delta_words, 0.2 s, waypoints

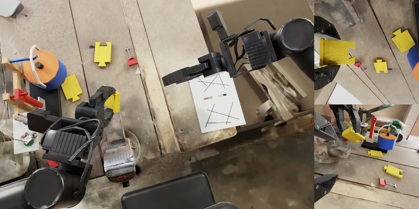R 37 727 258, -82 55 -15, 48 81 35, 75. L -136 733 201, 21 78 59, 11 -62 78, 58. Camera 890, 0 97 25, 100 0 0

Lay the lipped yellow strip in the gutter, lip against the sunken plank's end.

R up 1 near 2 tipnear 8 cw 4 tipleft 2 open 1 L right 25 up 10 tipaway 5 cw 2 tipright 8 close 41
